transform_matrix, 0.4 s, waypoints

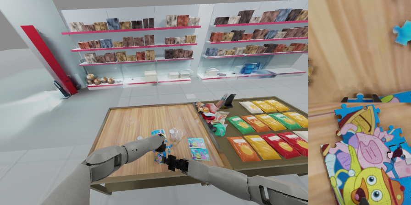R 446 -17 16, 40 55 -74, 91 -31 26, 0. L 535 24 17, 0 0 -100, -27 -96 0, 19. Base. Camera 154 60 926, 77 -1 -64, -4 -100 -4
right matrix: 0.084 0.914 0.397 0.446 0.777 -0.309 0.549 -0.017 0.624 0.262 -0.736 0.016; gripper: 0.000
left matrix: 0.963 -0.270 0.001 0.535 -0.270 -0.963 -0.001 0.024 0.001 0.001 -1.000 0.017; gripper: 0.019
base: 0.000 0.000 0.000

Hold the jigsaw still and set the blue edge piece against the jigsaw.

right matrix: 0.084 0.914 0.396 0.446 0.776 -0.309 0.549 -0.017 0.625 0.262 -0.736 0.016
left matrix: 0.963 -0.269 0.001 0.534 -0.269 -0.963 0.000 0.024 0.001 0.000 -1.000 0.015; gripper: 0.008
